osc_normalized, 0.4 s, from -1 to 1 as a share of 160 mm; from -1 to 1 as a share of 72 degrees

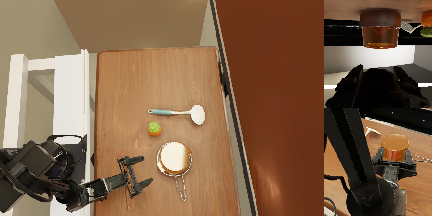R 240 -47 102, 95 29 -11, -30 96 -1, 52. Camera 277 -122 829, 3 30 -95, 100 -10 0

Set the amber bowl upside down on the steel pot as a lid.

done
